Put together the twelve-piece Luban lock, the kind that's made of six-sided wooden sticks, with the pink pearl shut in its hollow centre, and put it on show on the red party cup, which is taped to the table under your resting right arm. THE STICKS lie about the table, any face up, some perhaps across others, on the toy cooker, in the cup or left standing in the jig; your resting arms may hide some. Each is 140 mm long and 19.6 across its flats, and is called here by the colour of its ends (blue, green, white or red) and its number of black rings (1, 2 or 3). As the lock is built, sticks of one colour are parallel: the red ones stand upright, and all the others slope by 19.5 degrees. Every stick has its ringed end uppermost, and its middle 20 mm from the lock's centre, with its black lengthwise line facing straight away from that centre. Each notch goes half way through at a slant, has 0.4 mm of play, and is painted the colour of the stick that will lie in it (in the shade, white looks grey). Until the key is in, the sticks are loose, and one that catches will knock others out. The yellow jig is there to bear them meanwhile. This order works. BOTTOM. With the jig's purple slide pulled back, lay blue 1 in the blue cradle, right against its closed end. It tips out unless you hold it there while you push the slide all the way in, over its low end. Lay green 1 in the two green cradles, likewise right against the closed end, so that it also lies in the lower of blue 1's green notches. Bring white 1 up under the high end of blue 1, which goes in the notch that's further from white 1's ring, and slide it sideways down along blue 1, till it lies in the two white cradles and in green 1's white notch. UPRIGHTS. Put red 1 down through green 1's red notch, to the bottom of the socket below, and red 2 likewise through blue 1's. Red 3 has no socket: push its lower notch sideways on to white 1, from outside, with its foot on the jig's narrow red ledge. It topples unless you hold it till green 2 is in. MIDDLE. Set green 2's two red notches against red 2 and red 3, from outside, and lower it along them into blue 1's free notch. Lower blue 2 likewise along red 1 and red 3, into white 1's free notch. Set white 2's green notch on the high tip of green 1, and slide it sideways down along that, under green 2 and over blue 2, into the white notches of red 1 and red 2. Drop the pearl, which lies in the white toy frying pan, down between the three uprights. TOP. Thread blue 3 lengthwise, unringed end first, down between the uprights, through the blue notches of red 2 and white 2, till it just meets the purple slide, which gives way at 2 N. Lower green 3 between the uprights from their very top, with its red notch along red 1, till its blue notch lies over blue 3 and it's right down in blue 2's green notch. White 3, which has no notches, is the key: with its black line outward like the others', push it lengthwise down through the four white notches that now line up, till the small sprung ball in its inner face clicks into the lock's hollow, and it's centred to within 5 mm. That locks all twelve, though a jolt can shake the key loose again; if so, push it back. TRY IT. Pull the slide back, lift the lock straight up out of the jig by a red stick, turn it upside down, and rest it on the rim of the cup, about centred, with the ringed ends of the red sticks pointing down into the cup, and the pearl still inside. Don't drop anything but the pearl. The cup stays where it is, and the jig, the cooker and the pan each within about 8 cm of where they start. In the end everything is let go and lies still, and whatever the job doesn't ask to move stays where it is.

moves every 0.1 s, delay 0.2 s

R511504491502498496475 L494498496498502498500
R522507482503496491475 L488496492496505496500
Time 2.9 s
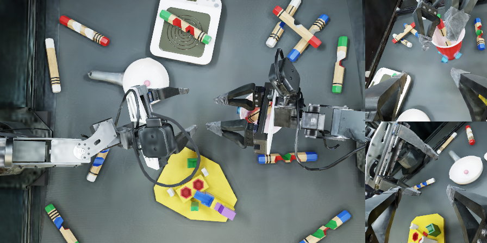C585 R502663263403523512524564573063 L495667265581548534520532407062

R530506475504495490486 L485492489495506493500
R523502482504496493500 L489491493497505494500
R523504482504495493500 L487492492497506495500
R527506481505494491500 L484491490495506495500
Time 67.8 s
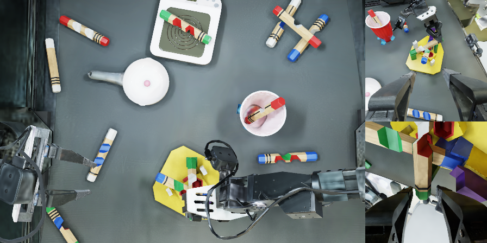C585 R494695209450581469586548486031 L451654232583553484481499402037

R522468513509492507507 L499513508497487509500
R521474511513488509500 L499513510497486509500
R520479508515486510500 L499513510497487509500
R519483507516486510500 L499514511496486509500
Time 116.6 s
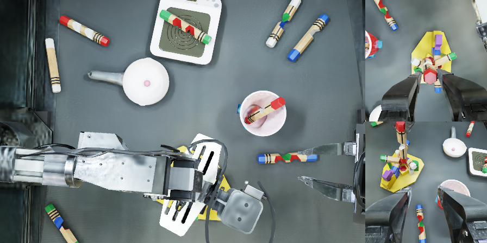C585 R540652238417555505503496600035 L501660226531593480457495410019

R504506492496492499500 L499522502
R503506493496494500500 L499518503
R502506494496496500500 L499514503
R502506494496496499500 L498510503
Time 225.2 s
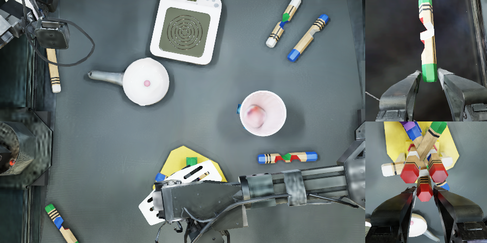C585 R488682228501600500415501447022 L435654332553537576489592462022

L517499491502509498490
L517499491501509498490
L515499491501508499490
L513499492502507499490
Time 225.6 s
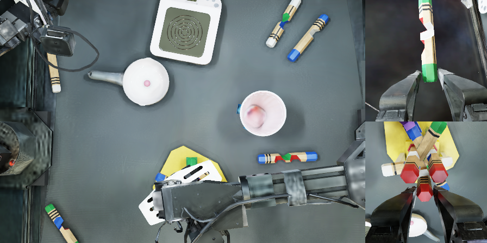C585 R488682228501600500415501447022 L440654330561534572488593466022

L512498492502506499490
L512499492501506498490
L512500492500506499490
L510499493500505499490
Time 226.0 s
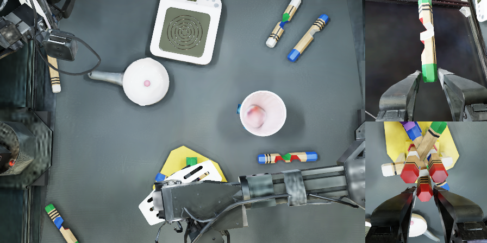C585 R488682228501600500415501447022 L444654328565532568487594468022

L507498495501503499490
L506498496
L505498496
L505498496
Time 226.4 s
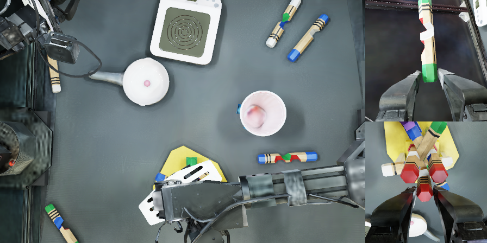C585 R488682228501600500415501447022 L445654327568532566486594469022

L505498496
L503499497
L501499499
hold
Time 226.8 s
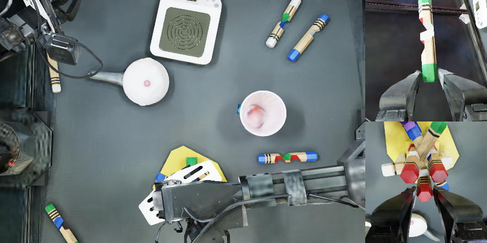C585 R488682228501600500415501447022 L446654327568531566486594470022

hold
hold
L512502489500507499490
L524504480499514498490
L523504481500514499490
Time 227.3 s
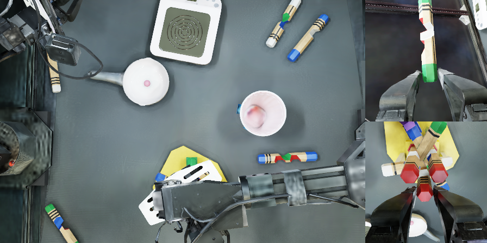C585 R488682228501600500415501447022 L447653326570531565486594470022

L523507478499515499490
L523509473499517499490
L519508477499514500490
L518508475498514500490
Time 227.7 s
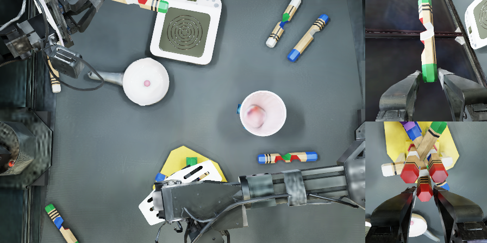C585 R488682228501600500415501447022 L455655319581530551483594471022

L518510470496516500490
L515510475496514500490
L513511473496514501490
L513512469495515501490
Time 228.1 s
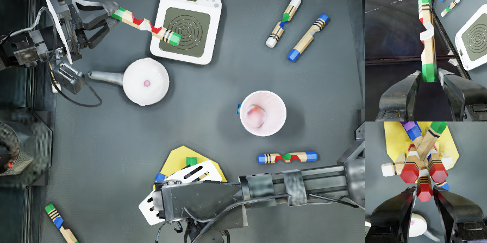C585 R488682228501600500415501447022 L462658309589531534479594472022

L510511473496513501490
L508512471495514502490
L506515467493515502490
L505511472495512502490
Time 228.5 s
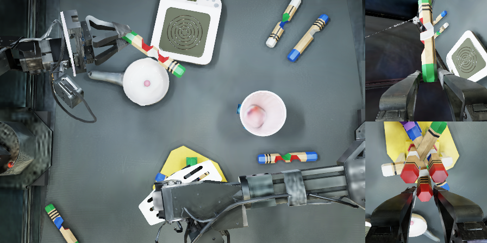C585 R488682228501600500415501447022 L466661299593533517473592471022

L503511471494513503490
L502514466493515504490
L501512473494512503490
L499512471494512503490
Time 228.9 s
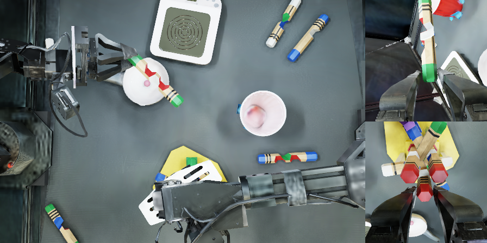C585 R488682228501600500415501447022 L468665288593536498465589469022

L496514467492514504490
L496511473493512504490
L494511472493512504490
L491513468492514505490
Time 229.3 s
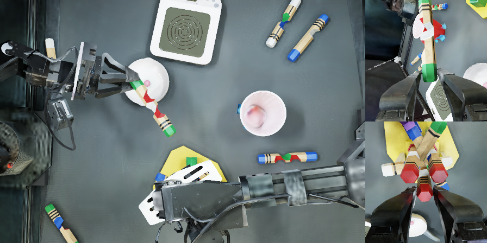C585 R488682228501600500415501447022 L467669277590539480456584469022

L493510474493511504490
L490510473493511506490
L487512469491513507490
L489510476493511505490
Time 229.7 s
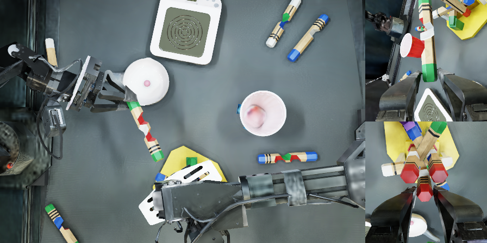C585 R488682228501600500415501447022 L465673267583541463447579469022

L487509475493511506490
L483509472491513508490
L481510467490516509490
L481509468489516510490
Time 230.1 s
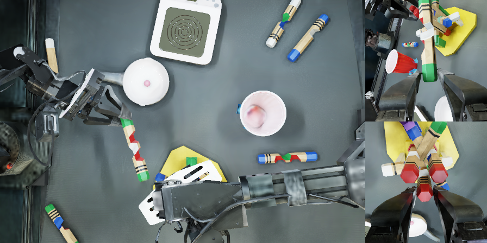C585 R488682228501600500415501447022 L460676257574543448437571470022

L484509470489516511490
L488508474490516511490
L508509479492514509490
L525511484493511507490
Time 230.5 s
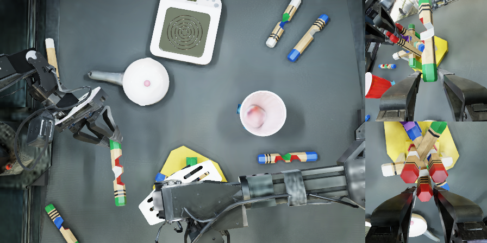C585 R488682228501600500415501447022 L453680246555543429422557475022

L526509489496507504490
L531508493498503502490
L537508496
L542510496
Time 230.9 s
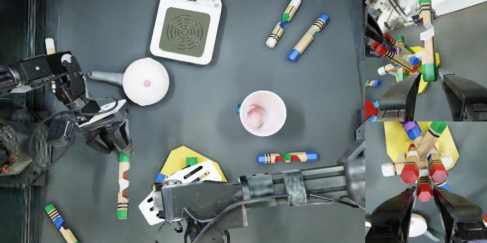C585 R488682228501600500415501447022 L459684239541542419414548481022

L531506497
L528506497
L527506497
L527506497
